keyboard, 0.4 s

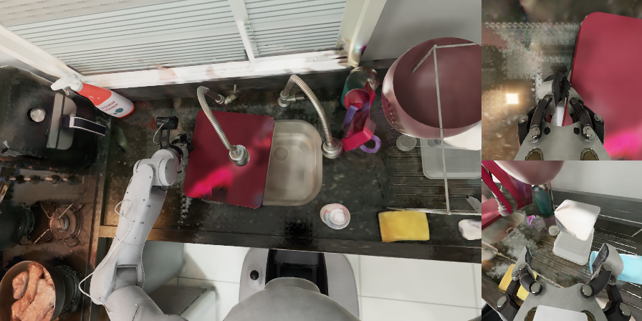R 439 703 36, -35 27 90, 94 3 35, 121. L -388 855 213, 0 83 55, 100 0 0, 0. Camera 879, -22 96 15, 98 22 0

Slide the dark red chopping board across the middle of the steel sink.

-
